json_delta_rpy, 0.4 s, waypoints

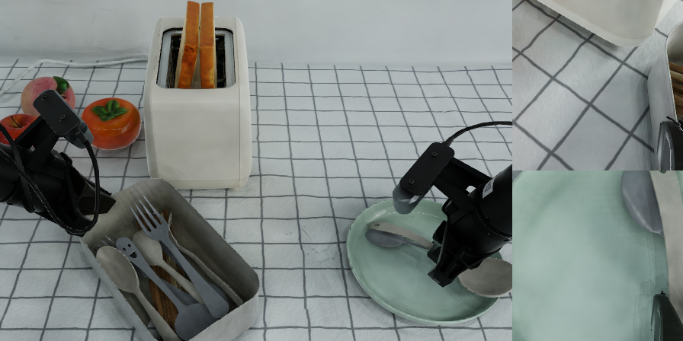R 401 -199 33, 33 14 -93, 74 -66 17, 9. L 452 199 56, 41 -53 -74, -79 -62 1, 2. Camera 12 30 520, 73 -2 -68, -1 -100 2

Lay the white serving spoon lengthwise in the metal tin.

{"right": {"position": {"x": -3.8, "y": -1.9, "z": 43.8}, "rotation": {"roll": 1.1, "pitch": 0.5, "yaw": -1.9}, "grip": 0.00}, "left": {"grip": 0.00}}
